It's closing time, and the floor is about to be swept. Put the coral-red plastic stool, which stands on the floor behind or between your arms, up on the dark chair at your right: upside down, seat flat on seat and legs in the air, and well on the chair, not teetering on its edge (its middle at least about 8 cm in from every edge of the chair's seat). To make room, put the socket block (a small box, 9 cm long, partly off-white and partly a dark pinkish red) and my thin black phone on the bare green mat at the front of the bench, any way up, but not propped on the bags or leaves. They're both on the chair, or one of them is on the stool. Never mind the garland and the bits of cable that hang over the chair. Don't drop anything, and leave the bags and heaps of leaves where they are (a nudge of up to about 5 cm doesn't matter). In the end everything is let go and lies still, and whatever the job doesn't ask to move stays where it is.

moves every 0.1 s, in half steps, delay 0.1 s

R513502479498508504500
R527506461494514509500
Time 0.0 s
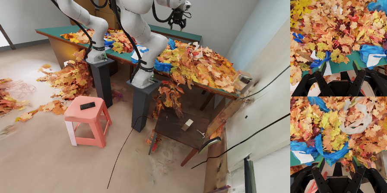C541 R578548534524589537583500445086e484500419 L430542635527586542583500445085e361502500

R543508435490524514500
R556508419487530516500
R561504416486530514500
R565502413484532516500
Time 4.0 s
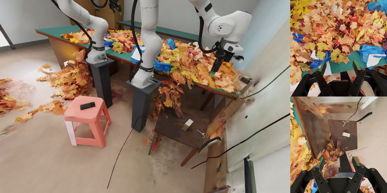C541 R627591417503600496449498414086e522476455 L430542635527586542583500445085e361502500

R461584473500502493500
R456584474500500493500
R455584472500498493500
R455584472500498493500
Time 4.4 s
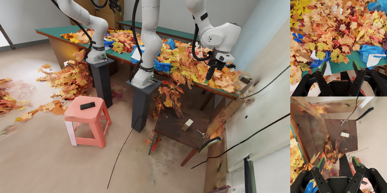C541 R621604413505600495448499414086e525476455 L430542635527586542583500445085e361502500

R456584474500498493500
R458586473498500494500
R457586471498500494500
R458586470497498495500
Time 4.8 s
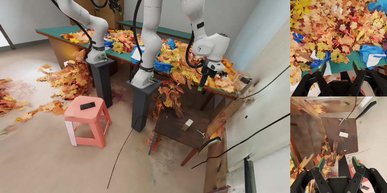C541 R614616410508600495448500415086e532477456 L430542635527586542583500445085e361502500

R458582470497498495500
R464574471495498496500
R469562472495498496500
R474552476494498499500
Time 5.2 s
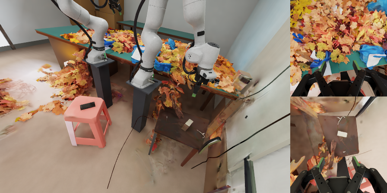C541 R609627407510599495448501415086e542479459 L430542635527586542583500445085e361502500

R478542478
R486524483
R492518484
R496512486
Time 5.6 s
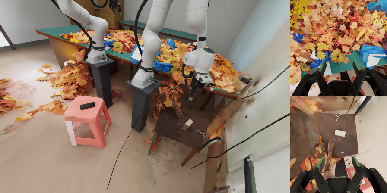C541 R605634406509599494448499415086e550481460 L430542635527586542583500445085e361502500

R497512485498498494500
R496512483
R496514483
R496514483
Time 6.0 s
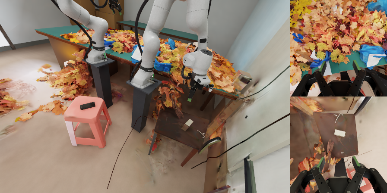C541 R604636405511599494448500414086e552482459 L430542635527586542583500445085e361502500

R499510484
R503504486
R506500487
R507498488
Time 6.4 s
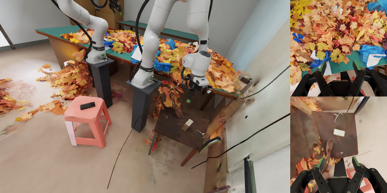C541 R603637405510599494449500414086e553483458 L430542635527586542583500445085e361502500

R507496488
R507496488
R505496489
R503498493
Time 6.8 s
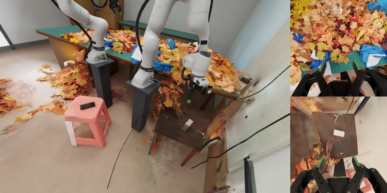C541 R604637404512599493449500414086e553483458 L430542635527586542583500445085e361502500

hold
hold
hold
hold
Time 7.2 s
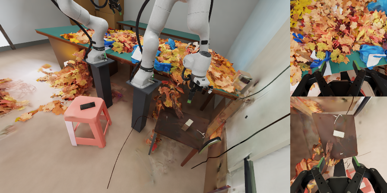C541 R604637403512599493449500414086e554483457 L430542635527586542583501445085e361502500

R503506498500492500500 L514508481498504504500
R507514496501482497500 L527518465493508507500
R511520491501474497500 L544528444489514512500
R512526485501468497500 L558534428486518512500
R512528482501468497500 L562534424486518512500
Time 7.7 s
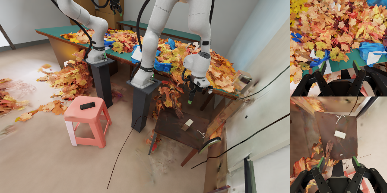C541 R605639403514599495459501409086e555485455 L434546629525589538580503440085e360502501

R515528483499466496500 L563534422483516511500
R516530484499466496500 L562534420483516511500
R516530484499464496500 L562536420483516511500
R518530483499464496500 L564536419483516514500
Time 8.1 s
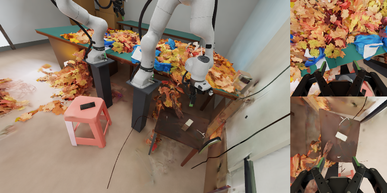C541 R607643401517598498476502403086e558487451 L442551619521593529574504432085e358501503

R518530483501464497500 L564536419483516514500
R519530485502464496500 L564534419483516514500
R519530489502464496500 L564532419483514514500
R521530491504464495500 L562530417483514514500
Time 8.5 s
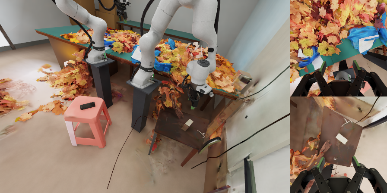C541 R609647398519598500494501400086e561490446 L451557608517596521567505426085e357499507

R521530491504464495500 L561528418483514514500
R521530491506464494500 L559528415485514513500
R519530489506462494500 L556528414485514513500
R519530489504462495500 L554528411485514513500
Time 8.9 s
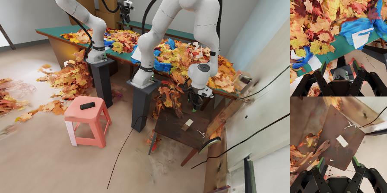C541 R611652396521598505516502401086e563494440 L459564595511599513559504419085e357494512

R519530489504464495500 L550528409486512512500
R521530491504464495500 L547528408486512512500
R519530492504462495500 L544530408488512511500
R518530491504462495500 L540530406488512508500
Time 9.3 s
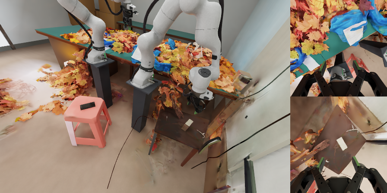C541 R613655395522597508531501405086e565497436 L464569584507599508553503415085e358491516

R517530489504460495500 L536530403488510508500
R517530489505460497500 L535530405490510507500
R515532490505460497500 L531532402493508507500
R515532490503460498500 L529534403493508504500
